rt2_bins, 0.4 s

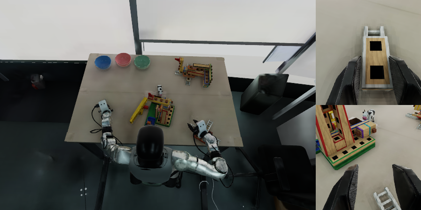R 257 -232 126, 78 54 -31, 57 -82 0, 41. L 402 369 25, 78 38 -49, 44 -90 1, 31. Camera -180 -18 1139, 48 0 -88, 4 -100 2

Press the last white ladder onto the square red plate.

0 128 128 128 128 128 128 120 128 128 150 128 129 128 255
